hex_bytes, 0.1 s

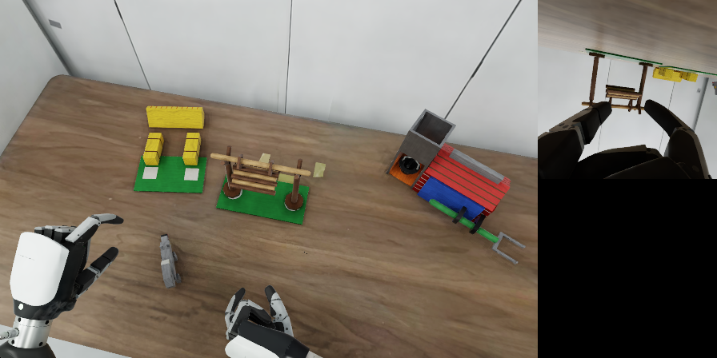R -23 695 151, -2 21 98, -98 17 -5, 34, tips -9 128 179, -7 183 173, -12 129 110, -34 125 105, -51 127 109. L -248 599 217, 61 60 52, 25 -76 60, 47, tips 55 122 171, 51 190 164, 41 132 105, 62 129 97, 78 128 96. Camera 764, 0 88 48, 100 0 0

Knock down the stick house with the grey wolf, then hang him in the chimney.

8098BB7E176D7AD7A895B80080080080080080080080080080080080080080080080080080080080080083A800800800800800800800800800800800800800800800
